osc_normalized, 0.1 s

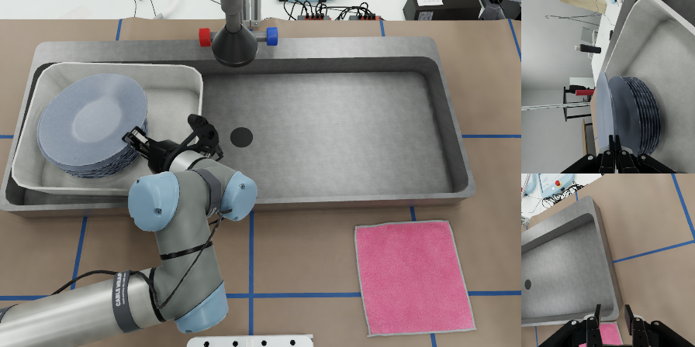R 492 -574 235, 15 32 -93, -23 -91 -35, 40. L 514 245 163, 54 76 -37, -22 -30 -93, 4. Camera 193 -13 801, 35 -2 -94, -2 -100 2

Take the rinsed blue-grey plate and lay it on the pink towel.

[0.001, 0.176, 0.010, 0.100, -0.027, -0.079, 0.08, -0.031, -0.105, 0.060, -0.024, 0.039, -0.144, 1.00]
